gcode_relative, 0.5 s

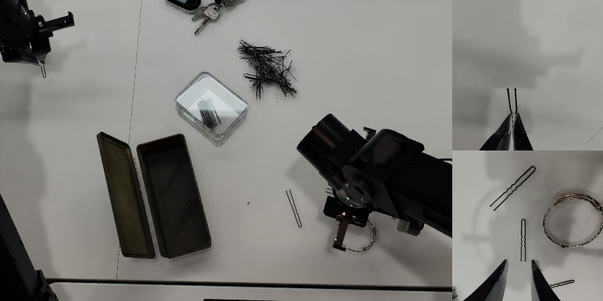R 206 -138 47, 17 -6 -98, -94 30 -18, 23. L 427 368 56, -1 0 -100, 30 -96 0, 4. Camera 4 -1 844, 32 6 -95, 3 -100 -5

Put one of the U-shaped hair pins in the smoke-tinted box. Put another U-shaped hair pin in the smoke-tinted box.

T1 G91 G1 X0.5 Y1.0 Z0.8 A0.1 B-0.2 C0.2 S24.1
T2 G91 G1 X0.7 Y0.2 Z-2.2 A0.0 B0.2 C0.0 S0.0
